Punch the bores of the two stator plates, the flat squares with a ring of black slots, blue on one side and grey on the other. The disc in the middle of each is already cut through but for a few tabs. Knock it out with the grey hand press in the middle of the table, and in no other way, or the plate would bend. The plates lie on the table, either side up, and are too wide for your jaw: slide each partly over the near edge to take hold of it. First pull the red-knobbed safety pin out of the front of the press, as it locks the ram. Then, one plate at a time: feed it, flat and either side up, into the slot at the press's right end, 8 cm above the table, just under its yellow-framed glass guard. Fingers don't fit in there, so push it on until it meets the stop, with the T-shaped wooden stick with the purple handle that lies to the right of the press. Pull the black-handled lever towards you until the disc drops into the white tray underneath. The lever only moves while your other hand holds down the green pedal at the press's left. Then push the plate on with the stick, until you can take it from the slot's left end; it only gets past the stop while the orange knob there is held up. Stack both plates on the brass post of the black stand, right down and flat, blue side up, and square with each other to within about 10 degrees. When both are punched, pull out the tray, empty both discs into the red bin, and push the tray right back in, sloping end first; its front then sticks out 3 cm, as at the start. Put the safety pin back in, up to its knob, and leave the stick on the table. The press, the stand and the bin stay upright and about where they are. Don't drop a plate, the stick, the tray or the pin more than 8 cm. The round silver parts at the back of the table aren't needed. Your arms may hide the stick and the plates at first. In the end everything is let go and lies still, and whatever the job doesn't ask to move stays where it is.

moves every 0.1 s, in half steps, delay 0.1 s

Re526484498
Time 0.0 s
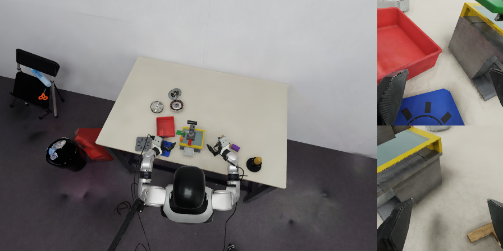C562 R543784379445528578583508556083e564766298 L480782381562529573578477442082e451767302

Re550466499
R496500500e560452502
R488498501500500506500e553446511
R490500501500500506500e545442519
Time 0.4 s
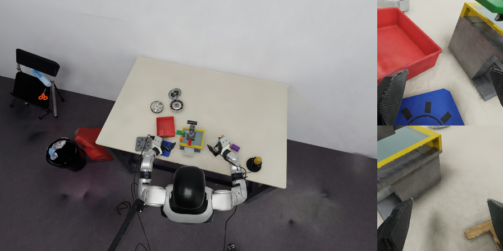C562 R543784379444530577582506557083e570761299 L480782381562529573578477442082e451767302

R494502498498502506500e529456516
R506502502498504504500
R520496507500508502500
R527488510504508498500
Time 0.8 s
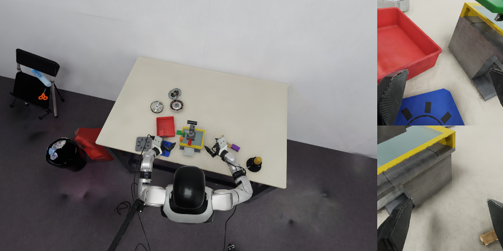C562 R540785378442529576581509559083e574756300 L480782381562529573578477442082e451767302

R519490509504506498500
R510494505
R506496504
R504498502
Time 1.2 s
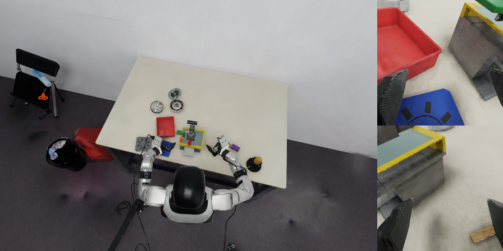C562 R542784379443528577582508557083e575755301 L480782381562529573578477442082e451767302

hold
hold
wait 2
R492480493500500500491
R483460487500500500491
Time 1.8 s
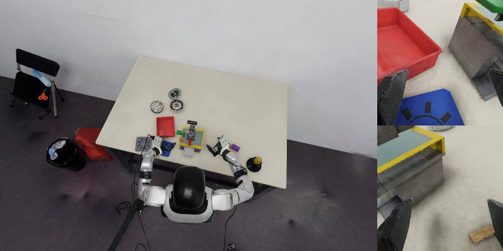C562 R542783379444528578582508557081e576754300 L480782381562529573578477442082e451767302

R462426470500498500476
R452404461500498500480
R429400452500502498473
R413410447500506498482
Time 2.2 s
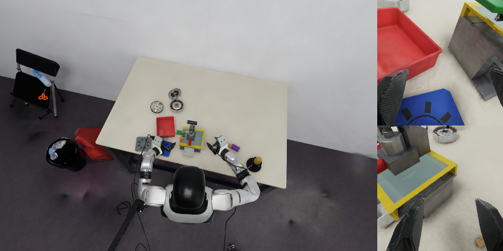C562 R536768374446528579583505555048e580749299 L480782381562529573578477442082e451767302

R397450450500516498489
R393484456500526496500
R398516474498552494500
R411532489495574490500
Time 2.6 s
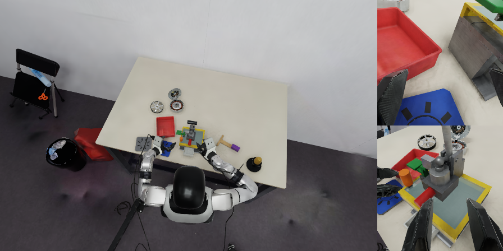C562 R519760368456527586590505544037e575751303 L480782381562529573578477442082e451767302

R440532502495574488500
R475528512499568484500
R501518510501542486500
R502508504502518492500
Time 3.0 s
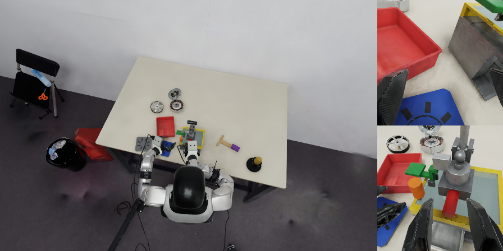C562 R507765369496531595600503504037e553763313 L480782381562529573578477442082e451767302

R506500500504504496500
hold
R494496498
R494496496
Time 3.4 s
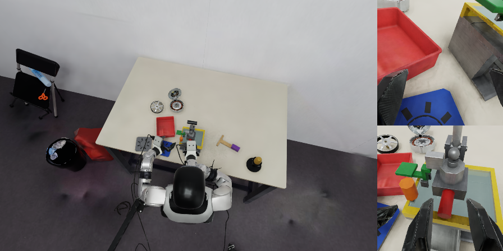C562 R509765369500530595600500500037e551764314 L480782381562529573578477442082e451767302

R496498496
R496498498
hold
hold
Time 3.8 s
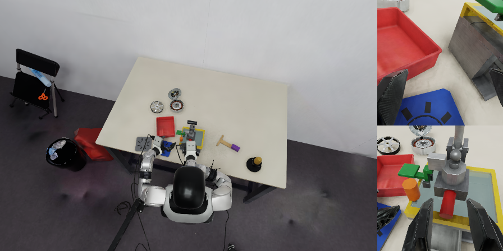C562 R508765369499529596600500501037e551764314 L480782381562529573578477442082e451767302

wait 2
R500510506498510500500
R499518512498518500500
R503528520498526500500
R509532523498530500500e453516485
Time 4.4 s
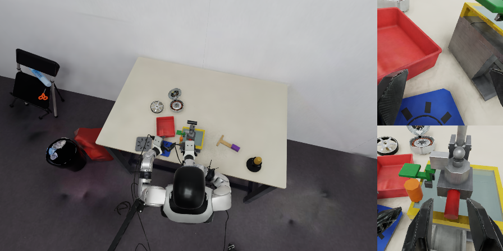C562 R507767370504530595600501496037e547765313 L480782381562529573578477442082e451767302

R509528521500522500500e463516482
R513518521502514498500
R511506515502504496500
R502502506
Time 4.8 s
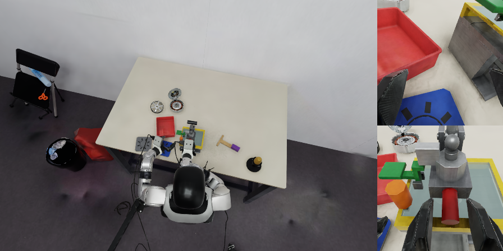C562 R509771374516531594599500483037e542767311 L480782381562529573578477442082e451767302

R498498502500500502463
R498498500500500502463
R498498500500500502478
R500498500502500500484
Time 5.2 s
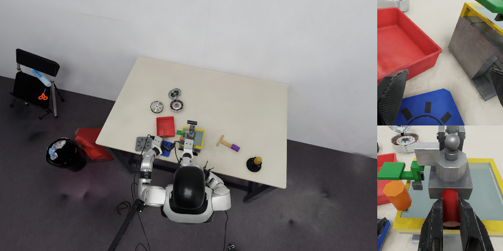C562 R509772374516531594599500483017e542767311 L480782381562529573578477442082e451767302

R500500500500500500484
R500498500500500500484
R497500488500498500490
R495500476500494500490
R494498464502486500490e510518467
R494498460502480500490e518520463
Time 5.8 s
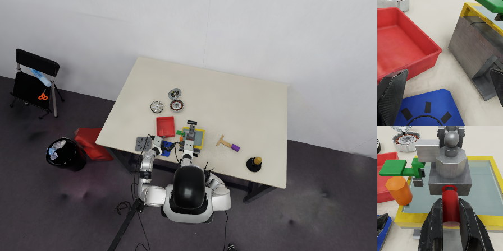C562 R508772371513531594599501486017e545768309 L480782381562529573578477442082e451767302

R511490455502468498490
R523484450502460498490
R541482443500450500490
R550484441498444504490
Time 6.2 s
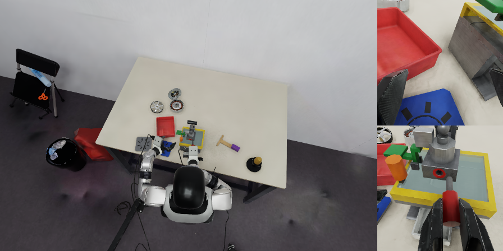C562 R513771363493530595600499507017e557767300 L480782381562529573578477442082e451767302

R573494453500454504490
R580498467500464508490
R568488496503478510490
R551478517504488508490
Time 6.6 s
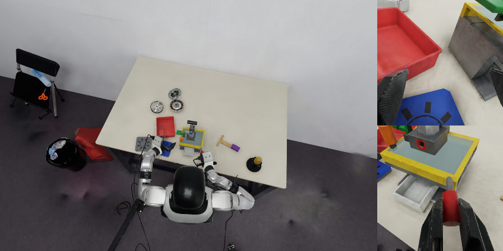C562 R527773356474533591596498528017e576758289 L480782381562529573578477442082e451767302

R534498536500498506490
R533528544494504500490
R531568550492506498490 L490498497504488508462
R531600548490506497490 L478498493509476515462
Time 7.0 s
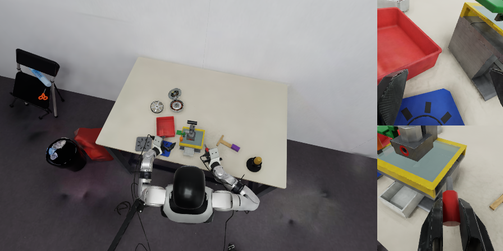C562 R533775363470533590595502531017e578755288 L480783381561529574580478443069e451768301

R526606532492506495490 L461498486492464535470
R521592519496504494490 L447496485473458548488
R514564507 L455500483459464549500
R510544501 L465508484453472543500
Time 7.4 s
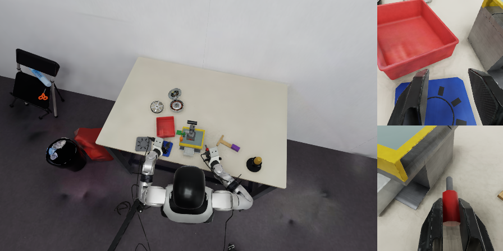C562 R535790367473536589596502529017e574760290 L475782379539545580591491460039e452768300

R508524500 L477514485466484526500
R508512498 L487518485479492511500
R508506498 L493514488492498502500
R506504498 L496504496
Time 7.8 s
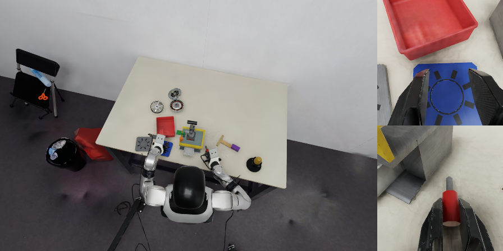C562 R535794367473536589596501529017e572762290 L471783377524563574595499470039e453766307

R506504498
R506502498
R506502500
hold
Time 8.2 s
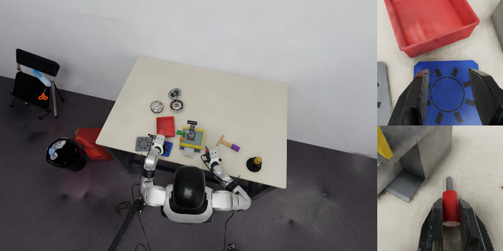C562 R536794367473537589596501529017e572762290 L470783377523563574595500470039e453766308

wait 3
L507506512486498505500
L515512523474498508500
L524530537451496513500
L527548540435496518500
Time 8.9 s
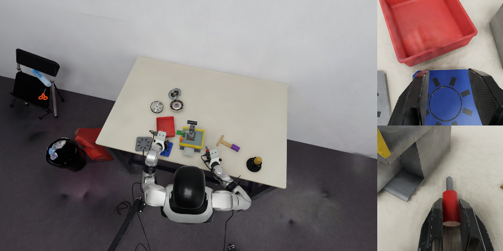C562 R536795367473537589596501528017e572762290 L474782382523571567595498470039e457761317

L518562531439494520500
L505576516451494519500
L498570502473498512500
L496556498486500507500
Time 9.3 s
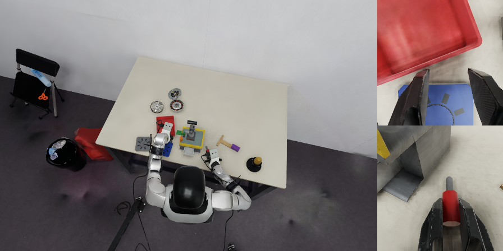C562 R536795367473537589596501528017e572762290 L477790387515588546596498472039e463751329

L498536500
L498524502
L498516492
L495514480
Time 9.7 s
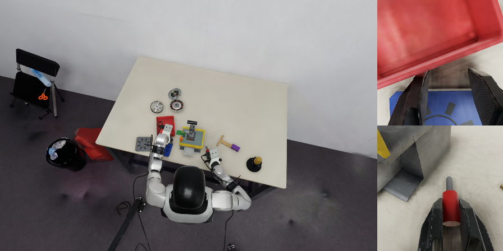C562 R536795367473537589596501528017e572762290 L476796388514588544596498472039e463752329

L494514462496510504500
L491512448494516504500
L490512440492520504500
L494512440492520502500
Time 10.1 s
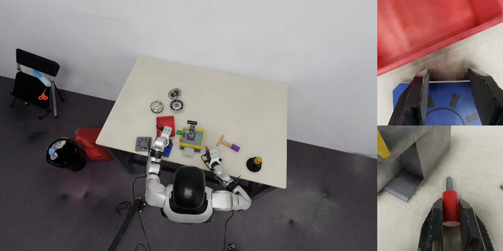C562 R536795367473537589596501528017e572762290 L474796383516587546594501466038e459755325

L497510444490518503500
L499508446490516503500e463502478
L497508450492514500500e463498480
L499506454492514500500
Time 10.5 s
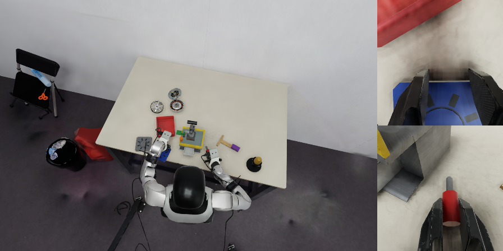C562 R536795367473537589596501528017e572762290 L473796375519588543590501457038e453757321

L504502468494510500500
L503502480494506500500
L501500490
L500500494
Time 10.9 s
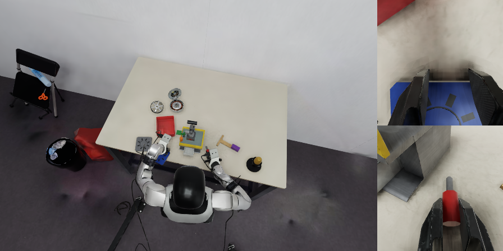C562 R536795367473537589596501528017e572762290 L473796372521589541588500453038e450757319

L502488502502500498500
L505476510510500493500
L507454514520504493500
L505440514530510492500
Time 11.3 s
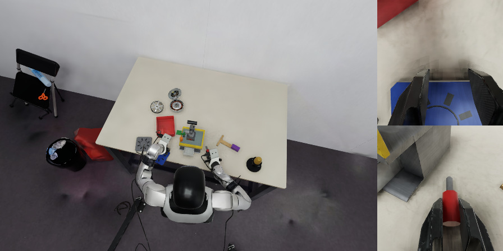C562 R536795367473537589596501528017e572762290 L474793372523587544588501452038e447755318

L500452498528530506500e445468479
L495470484525546520500e431450478
L500486470522566535500
L506494462523578541500
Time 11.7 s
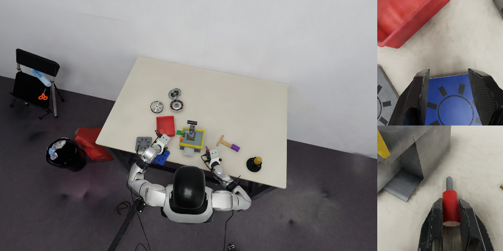C562 R536795367473537589596501528017e572762290 L471786370527582551572518433038e438748314

L496494460525582549500
L496492462529586548500
L491490458533586548500
L485488453539584548500
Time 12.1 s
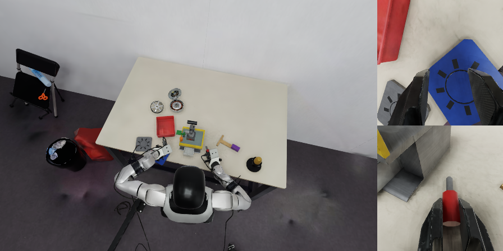C562 R536795367473537589596501528017e572762290 L468785363527582550523545414038e429734306

L472488434552578539500
L461486420566572530500
L466500428583556507500
L481510447595544484500
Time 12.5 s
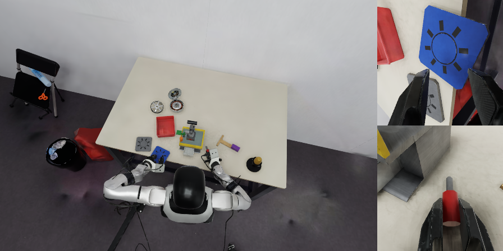C562 R536795367473537589596501528017e572762290 L460785351530572562482568429038e426723296

L476536471596524468500
L467550484592512466500
L471552490572506472500
L465550488555502485500
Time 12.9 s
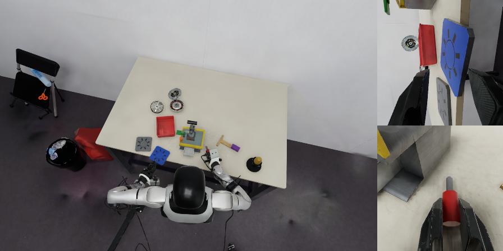C562 R536795367473537589596501528017e572762290 L459792347550512586499599487038e427740292

L471530490528502496500
L477520487508502504500
L483508489500502508500
L492508493
